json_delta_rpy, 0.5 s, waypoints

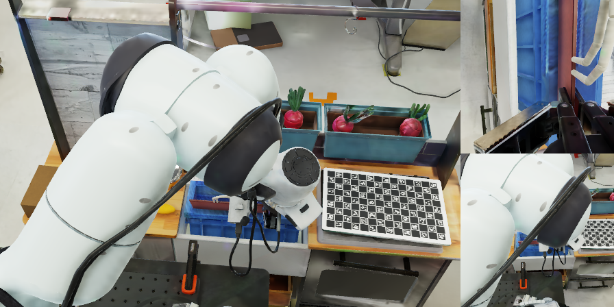R 522 -258 106, 37 16 -91, 92 5 39, 4. Camera -185 -266 1120, 64 9 -76, 13 -99 0

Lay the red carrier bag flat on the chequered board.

{"arm": {"position": {"x": -14.6, "y": -4.5, "z": 56.5}, "rotation": {"roll": -0.1, "pitch": 0.1, "yaw": 0.1}, "grip": 0.00}}
